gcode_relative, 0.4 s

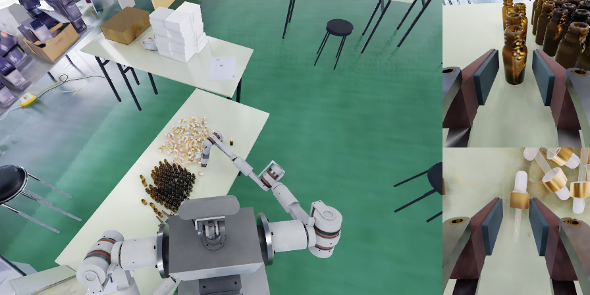R 578 42 22, 20 15 -97, 97 -14 18, 27. L 270 298 31, 69 63 -35, 68 -73 0, 34. Camera -156 -25 1334, 54 -4 -84, -11 -99 -2

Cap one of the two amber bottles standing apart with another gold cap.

T1 G91 G1 X-2.4 Y13.9 Z-0.3 A0.0 B0.1 C-0.2 S25.0
T2 G91 G1 X1.0 Y0.4 Z-1.0 A-0.2 B0.1 C0.3 S36.2
